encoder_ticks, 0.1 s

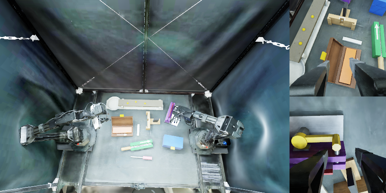R joints -34 -9 39 1 61 166, 144 -237 96, -2 -1 -100, -94 33 1, 41. L joints 20 -50 40 1 50 -1, 93 226 301, 26 -71 -65, -94 -34 -1, 30. Camera -218 -1 1239, 44 -1 -90, 2 -100 2
1659,1944,2492,2063,2737,3934,41,2270,1481,2504,2061,2619,2039,30

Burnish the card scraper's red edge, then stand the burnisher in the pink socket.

1659,1901,2432,2051,2825,3872,42,2270,1481,2504,2061,2619,2039,30
